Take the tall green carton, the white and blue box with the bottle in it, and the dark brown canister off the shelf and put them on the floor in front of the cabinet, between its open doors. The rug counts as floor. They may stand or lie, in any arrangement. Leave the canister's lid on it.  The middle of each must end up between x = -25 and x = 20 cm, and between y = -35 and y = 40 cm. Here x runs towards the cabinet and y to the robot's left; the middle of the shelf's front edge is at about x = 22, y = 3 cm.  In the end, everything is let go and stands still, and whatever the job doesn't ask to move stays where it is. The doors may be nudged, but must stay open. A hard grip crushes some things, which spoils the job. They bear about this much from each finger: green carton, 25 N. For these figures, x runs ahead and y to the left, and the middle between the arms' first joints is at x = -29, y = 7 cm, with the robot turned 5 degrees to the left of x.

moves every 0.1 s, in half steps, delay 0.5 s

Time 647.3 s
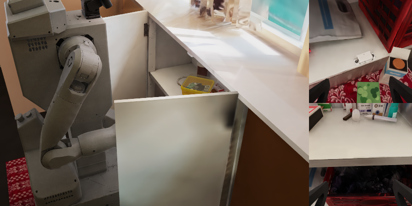C534 R541771584587536534536502407088e391759531 L508842647584555502503500400078e365765655

L487378527498478495500
L498378538500478496500
L502380548500478496500
L513382553500480496500
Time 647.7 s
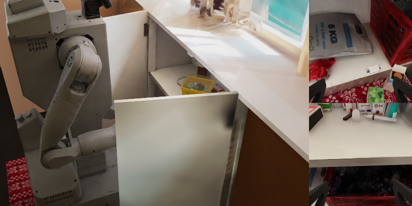C534 R541771584587536534536502407088e391759531 L503817656586550511513501401088e352760656

L522380552500482496500
L536382555501484496500
L548382558501486496500
L565390559500486496500
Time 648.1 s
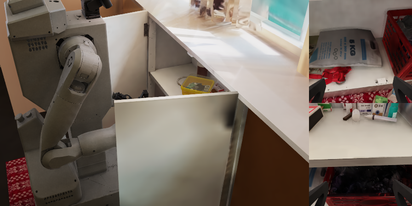C534 R541771584587536534536502407088e391759531 L501792663585547525528500404089e346758649

L577396559500486496500
L594408555500488496500
L607418556501488496500
L622434560500490500500e669514519
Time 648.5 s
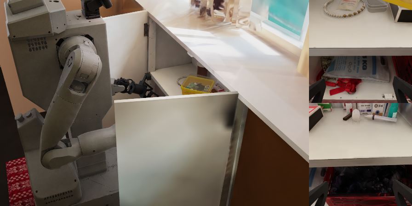C534 R541771584587536534536502407088e391759531 L505770673582545535539501408089e354761645

L636442564499490502500e680502530
L646450565497492503500e684492540
L654456568495492507500e687482550
L645468563494494509500e670474554
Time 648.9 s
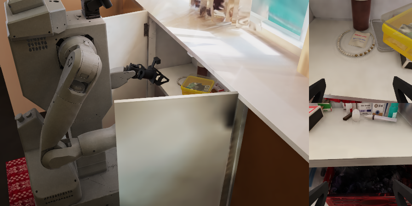C534 R541771584587536534536502407088e391759531 L519751684580542542547500412089e375767644

L636476559494496509500e652470557
L608482548497498507500e618472554
L578488538497500507500e584476549
L540492523e544486531
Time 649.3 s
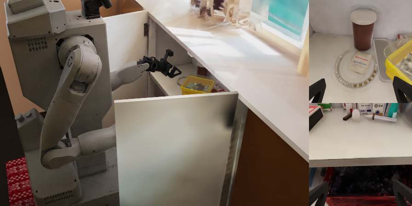C534 R541771584587536534536502407088e391759531 L537744692578543546551500414089e398768648

L510498513
L494512504
L493514501
L497508503
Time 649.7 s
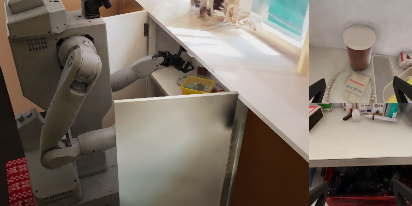C534 R541771584587536534536502407088e391759531 L555741699576547545552499415089e417765654

hold
hold
hold
hold
